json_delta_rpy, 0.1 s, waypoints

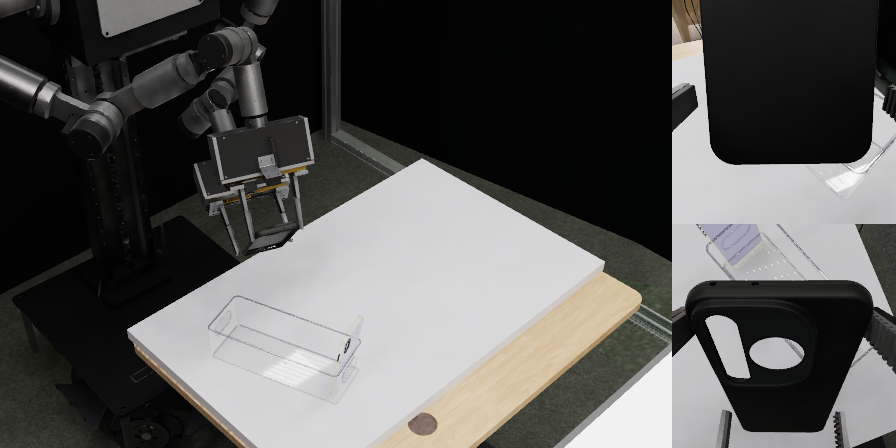R 570 -50 264, 40 -14 -91, -34 -94 0, 78. L 495 -24 174, 85 -32 -42, -35 -94 -1, 92. Base. Camera 1604 -825 1300, -59 52 -62, 66 75 0

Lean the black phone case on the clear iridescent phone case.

{"right": {"position": {"x": -0.2, "y": -0.1, "z": 0.1}, "rotation": {"roll": 0.0, "pitch": -0.4, "yaw": 0.5}, "grip": 0.40}, "left": {"position": {"x": -11.5, "y": 4.8, "z": 11.2}, "rotation": {"roll": 0.1, "pitch": 0.7, "yaw": 0.1}}, "base": {"forward": -0.5, "left": 0.6, "turn_left": 0.0}}
